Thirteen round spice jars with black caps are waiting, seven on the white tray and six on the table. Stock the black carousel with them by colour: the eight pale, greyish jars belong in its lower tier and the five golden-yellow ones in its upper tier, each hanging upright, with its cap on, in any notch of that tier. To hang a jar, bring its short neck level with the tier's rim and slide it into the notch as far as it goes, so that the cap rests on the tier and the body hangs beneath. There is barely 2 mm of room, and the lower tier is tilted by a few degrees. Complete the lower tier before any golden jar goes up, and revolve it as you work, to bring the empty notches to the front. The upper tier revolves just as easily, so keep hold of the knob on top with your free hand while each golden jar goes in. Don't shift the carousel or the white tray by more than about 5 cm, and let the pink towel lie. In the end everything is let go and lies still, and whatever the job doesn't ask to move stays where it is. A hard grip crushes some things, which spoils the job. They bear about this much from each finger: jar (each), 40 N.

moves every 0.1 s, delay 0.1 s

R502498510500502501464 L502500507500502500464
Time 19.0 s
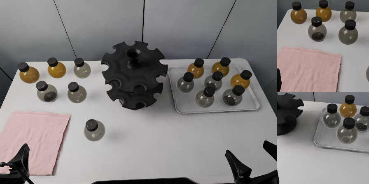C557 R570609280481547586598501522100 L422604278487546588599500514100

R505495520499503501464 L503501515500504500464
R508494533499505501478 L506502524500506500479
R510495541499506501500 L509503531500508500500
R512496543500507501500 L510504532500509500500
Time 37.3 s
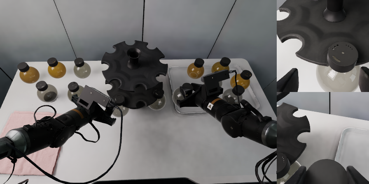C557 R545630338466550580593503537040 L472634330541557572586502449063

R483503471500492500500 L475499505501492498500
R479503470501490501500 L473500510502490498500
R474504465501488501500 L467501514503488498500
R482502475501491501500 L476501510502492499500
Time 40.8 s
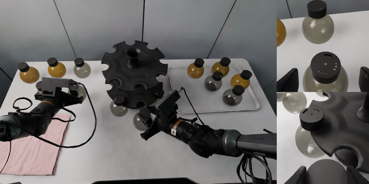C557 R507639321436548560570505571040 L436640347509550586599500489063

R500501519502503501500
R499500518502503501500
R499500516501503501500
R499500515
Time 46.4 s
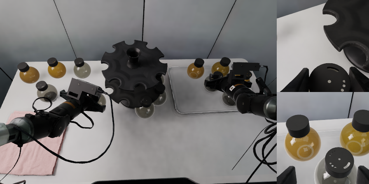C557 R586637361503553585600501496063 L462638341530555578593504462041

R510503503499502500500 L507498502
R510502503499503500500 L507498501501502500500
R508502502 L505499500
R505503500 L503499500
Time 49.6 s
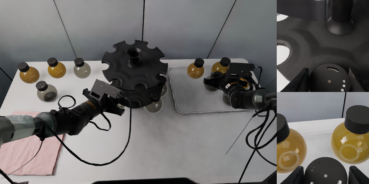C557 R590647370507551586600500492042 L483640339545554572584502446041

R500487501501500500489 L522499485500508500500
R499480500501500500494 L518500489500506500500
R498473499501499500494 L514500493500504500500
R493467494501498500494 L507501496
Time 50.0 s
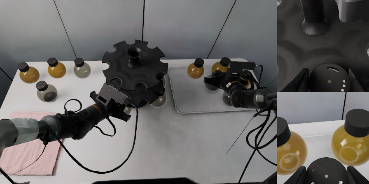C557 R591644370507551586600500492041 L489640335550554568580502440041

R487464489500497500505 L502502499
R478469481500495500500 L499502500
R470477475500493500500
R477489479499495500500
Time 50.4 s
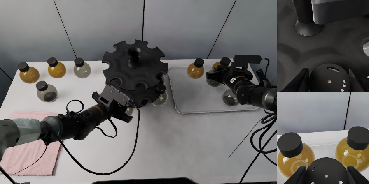C557 R585633366503549587600500496041 L490640335550554568580502439041

R476496477499494501500 L499501500500500500523
R472497473499493501500 L499501500500500500523
R477497478499494501500 L499501500500500500513
R474497478500493501500 L499502500
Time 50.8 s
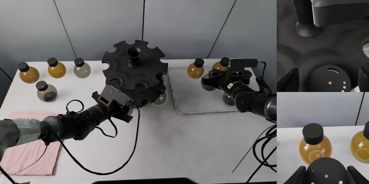C557 R578632359497550586600501503041 L490640335550553568580502439063

R471498475500492501500 L499502500
R476499479500493500500 L499502499
R474498478501493500500 L495495493
R471498476502492501500 L490489487
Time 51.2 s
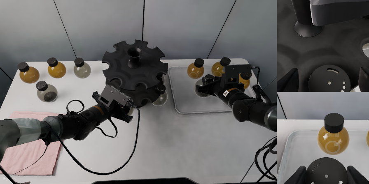C557 R570633352490552585599502510041 L490640335550553568579502439063

R477497481502493501500 L491489488
R479498482501493501500 L482486487499498500500
R477497481501493501500 L472484486499496500500
R476498479502492501500 L468484485499495501500
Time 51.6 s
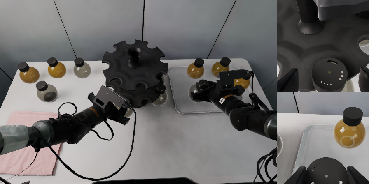C557 R563633346483551584598503518041 L485636331550553569580502441063

R476499479502492501500 L463489491499492501500
R477499480502492501500 L459495498499489501500
R476498479501492501500 L455498503499487500500
R483497485501494501500 L467499502500491500500
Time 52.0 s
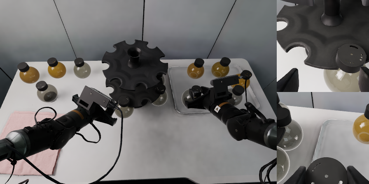C557 R555634340475551583596503527041 L472633330542553574586502449063

R483498485501494501500 L468500504500490499500
R481500483501493501500 L465501506500489499500
R477501480501492502500 L459500508501487499500
R483499485501494502500 L471498506501490499500
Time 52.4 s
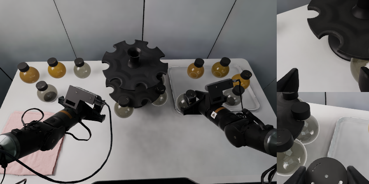C557 R549635335469551580594503534041 L460634332532554578592501461063

R483499486501494502500 L471498507502490499500
R480499485501493502500 L467499509502489499500
R476500482501491501500 L459501511502486499500
R474500482501491501500 L457502511501485499500
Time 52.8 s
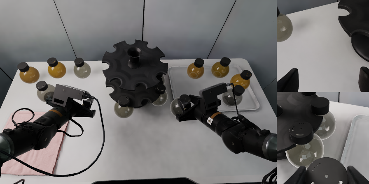C557 R543635331462550578591504542041 L449634335522552582596501474063

R474501483501491501500 L457505511501485499500
R474501484501491501500 L457506511500486499500
R483502489501494501500 L470505507500490499500
R482505491500494500500 L471504507500490499500
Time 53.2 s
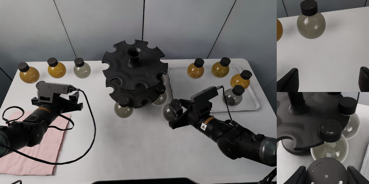C557 R534635326454549574586505551041 L435635339509551585599500490063

R479507491499493500500 L467504510501490500500
R474507489499491500500 L460504513501487500500
R481503493500494501500 L472501510501491500500
R479501496501494501500 L472500511502491500500
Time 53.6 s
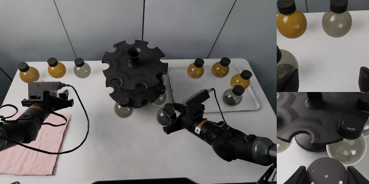C557 R528638323449550570582506556041 L425637341499551586600500502063

R477501498501494501500 L468501511501490500500
R475501498501494501500 L465502512501490500500
R479501499501495501500 L470501511501491500500
R483500500501496501500 L475501509501493500500
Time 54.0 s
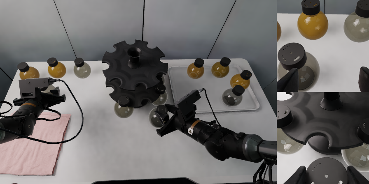C557 R521639323444549567579505561041 L415638344490551585599500512063

R485500500500496501500 L480500508501494500500
R487499500500497501500 L483500507501495500500
R488499500 L486500506501496500500
R490500499 L487499505501496500500
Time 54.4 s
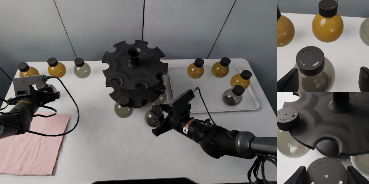C557 R518639323442549565577506563041 L409639346486551585599500517063

R491500500500498500500 L489499505501497500500
R492500500 L489499504501497500500
R492500500501498500500 L490499504501497500500
R493500500 L491499504
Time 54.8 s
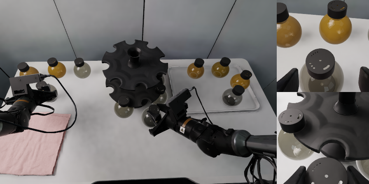C557 R516640323441549564576506565041 L406639347483551585598500520063

R495499500 L494499504
R496498500 L496499503
R497498499 L498498502
R497499499 L499498502
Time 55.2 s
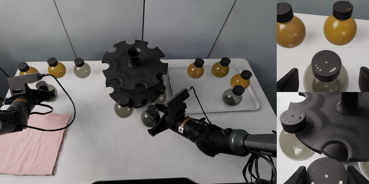C557 R515640323441549564576506565041 L405640348482551584598500521063

R497499499 L499498502
R498499500 L499498502
L499498501
hold
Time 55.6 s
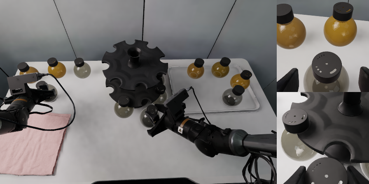C557 R514639323441549564575505566041 L405639348482550585598500521063

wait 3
R499500505
R498501511501501501500
R498501516502502501500
R498502517502502501500
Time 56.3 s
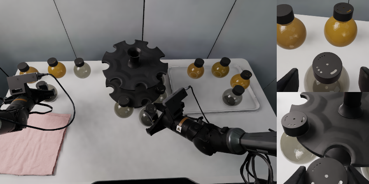C557 R513640326441548565576505565041 L404639348482550585598500521063

R498501516
R498500514
R497500513500501500500
R496500513
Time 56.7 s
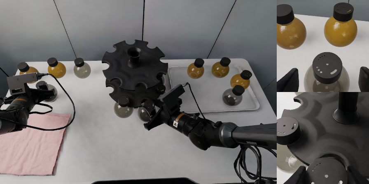C557 R512641330442547566576505564041 L404639348482550585598500521063

R496499513500502500500 L499505506
R497498514 L497509512
R502498514501503501500 L497514516
R506498513501504501500 L496516518
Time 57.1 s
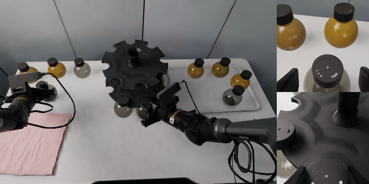C557 R510642333442548566577505564041 L404641351482550585598500521063

R515498515500506501500 L497515515
R521499518499508501500 L498512513
R525499521499509501500 L498509509
R525499522499509501500 L499507507
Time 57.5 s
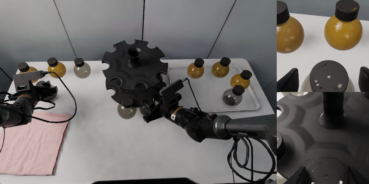C557 R515642338447548569581505559041 L403646356482550585598499521063

R523499524499509500500 L499504504
R520499526499509500500 L500503502
R517500526499507500500 L500501501500499501494
R515500526499506500500 L501501500500499500494
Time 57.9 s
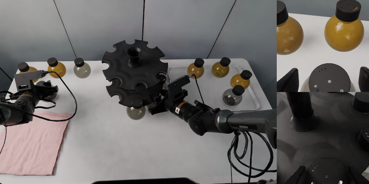C557 R521643345454550573586506551041 L402646357482550585598500521061

R512500521499505500500 L500501500500499500489
R507501515499503500500 L500501500500500500489
R504501507 L501501500500500500489
R501501502 L501501500500500500489
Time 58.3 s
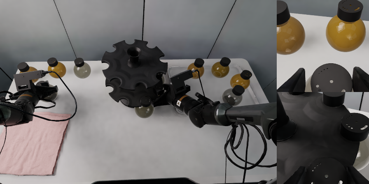C557 R524644351457550575588506546041 L402646357481550585598500522045

L501496500500500500489
L500491500500500500489
R501501501500500500523 L500484500500500500489
R501501501500500500523 L501477499500500500494
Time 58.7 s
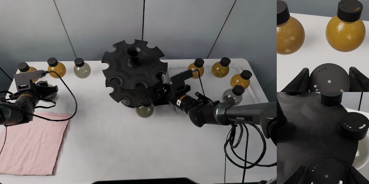C557 R524644351457550575588506546050 L402646356481551584598500522041

R501501500500500500513 L503469499501501501494
L505466499501501501494
R504496493 L515466497500504501505
R508490486 L523467494500506500500
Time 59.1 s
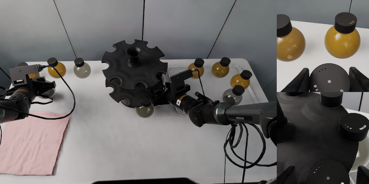C557 R524644351457550575588506547062 L404636356482550585598500521041

R518484479500501500500 L530477492499508500500
R526480474499502499500 L533486491499509501500
R526484477498503499500 L529493491499508501500
R533491482498506499500 L528498489499508501500
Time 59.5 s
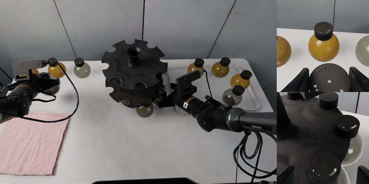C557 R530637345458549576589506545062 L414631355490550586599500512041

R539496487498508499500 L527501489499508501500
R543498489499510498500 L528501490499508501500
R545500492499511498500 L528501490499509501500
R546501493499511498500 L529500490499509501500
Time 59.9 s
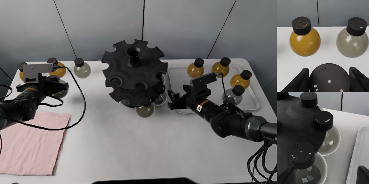C557 R542635342466549580593505537062 L423632352497552585600501503041

R547502495499512499500 L528500490500509501500
R547502495499512499500 L529501490500509501500
R546503495499512498500 L529502490500509501500
R544502495499512498500 L529501491500509502500
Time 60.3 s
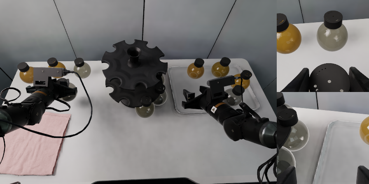C557 R558635342478549584597504523062 L433634350505553584600501493041

R544503496499513498500 L529500491501510502500
R545503496499513498500 L528500491501509501500
R544503496499513498500 L527500492501509501500
R544503496499513499500 L528501492501509501500
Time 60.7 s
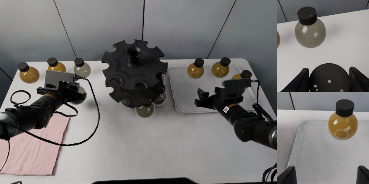C557 R572635342491550586600502509062 L442635347513554583598502483041

R545503497499513499500 L529502492501509501500
R543503497499513499500 L528503492501509501500
R542504497499513499500 L527505493500509501500
R540504498499512499500 L524506494499508501500
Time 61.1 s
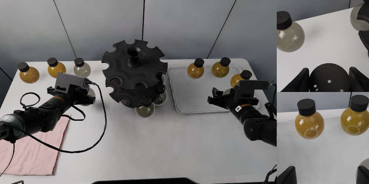C557 R586636342504550586600501494062 L452635346521553582596503473041

R537504500499511499500 L522505495499507501500
R529503501500509499500 L517503496500505500500
R524503502500507499500 L515500498501505500500
R520503502500506499500 L513499500501504500500
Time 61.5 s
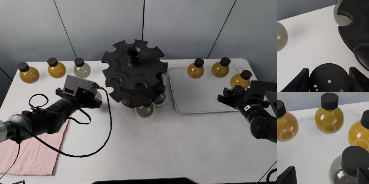C557 R596637342514551585599501484062 L458637344526554580594503467041

R518503501500505499500 L511499500501504500500
R515502501500504499500 L510499500501503500500
R513501501500504500500 L509498500
R512501501500504500500 L509498501501503500500
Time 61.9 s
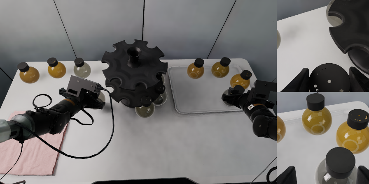C557 R601638343518551584598500479062 L461638343529554579593503464041

R511502501500504500500 L507498501
R512502500500504500500 L507498501
R510502500500503500500 L506498500
R507501500 L504498500
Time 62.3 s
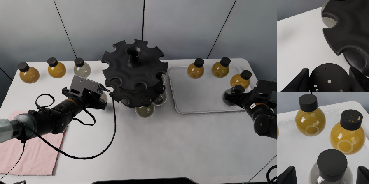C557 R604638343521551584597500476062 L463637344530554579592504462041

R504501500 L502499501
R503500500 L501499501
R502500500 L501498501
R502500500 L501498501
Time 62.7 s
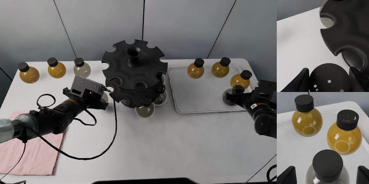C557 R605638343521551584597500475062 L463638343530554579592504462041

L501498501
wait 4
L504499503500501499500
L509499507501502498500
L512500509501502498500
L514501509501502498500
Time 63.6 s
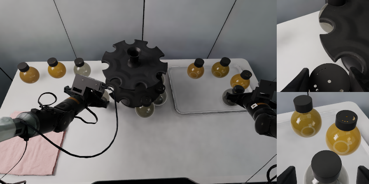C557 R605638343522551584597500475062 L465637346532552579592503461041

R501506505 L514501507
R503511510 L512501505500502499500
R504514515 L511502505500502499500
R505514517 L512501505500503499500
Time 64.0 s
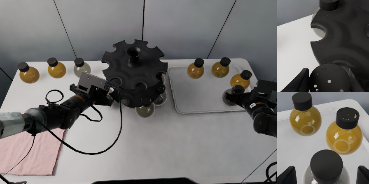C557 R606642346521552583597500475062 L469638348533552578592502460041

R505512515 L513500505500503499500
R504510513 L513499505501503499500
R502507509 L513498503501503499500
R501504507 L513498501501503500500
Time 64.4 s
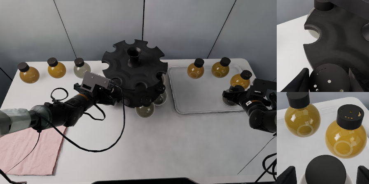C557 R607646350522551583597500475062 L472639349535553577591501458041

R501501504 L514498494501504500500
R500499502 L514497488501506500500
R500499501500500499494 L515498483501506500500
R500499501500500499494 L517497479501507500500
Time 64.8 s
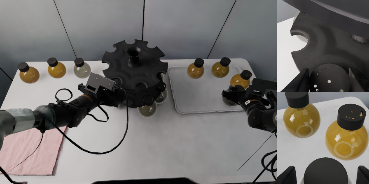C557 R607647351522551583597500475060 L477640346539553575589502454041

R499499501500500499489 L520496478501508500500
R499499500500499499489 L522496478501509500500
R499499500500499500489 L523497481501509500500
R499499500500500500489 L524498482500508500500
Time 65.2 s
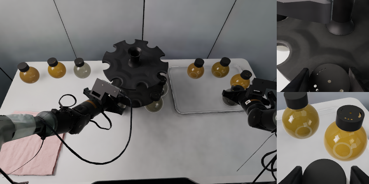C557 R608647351522551583597500474045 L483640340545554572584502446041

R498494500500500500489 L524499485500508500500
R499488500500500500489 L523500487500507500500
R498480500500499500489 L518501492500505500500
R498473500501499500494 L514502495500504501500
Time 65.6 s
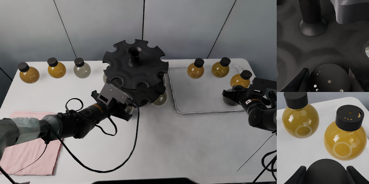C557 R608645351522552583597500474040 L491640336550554568579502439041

R490468498501497500494 L507502498
R482466495501496500494 L501502499
R470472491501492500505 L499502500
R463479488501490501500 L499502500
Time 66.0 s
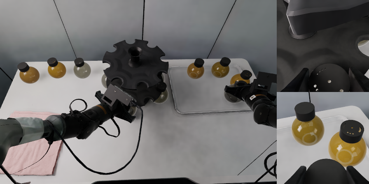C557 R603635350519551584598500478040 L493640335551554567578503438041

R472489489500493501500 L499502500
R469496487499492501500 L499502500499500500523
R465498485499491501500 L499502500499500500523
R472498488500493501500 L499502500499500500513
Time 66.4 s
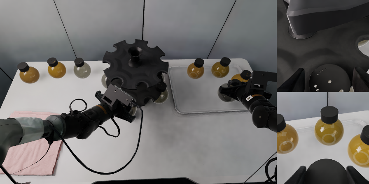C557 R593632347510551586599501488040 L493640335552553567578502438062

R471499487500492501500 L499502500
R466500486500491501500 L499502500
R473500488500493501500 L499502500
R470500487500491501500 L495496494
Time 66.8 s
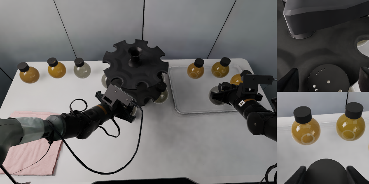C557 R582632343501551586600501498040 L493640335552554566578502438063

R466500486500490501500 L491490489
R472500488500492501500 L491491489
R473501488500492501500 L482485488500498500500
R471501487501491501500 L473480488500496500500
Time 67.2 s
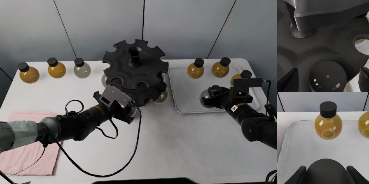C557 R573632340492551586600502507040 L491637333552553567578502438063

R473501488501491501500 L473481488499496501500
R474500488501491501500 L470487500499493500500
R473498489501491502500 L465492510499490500500
R472498489502491502500 L463495516500488500500
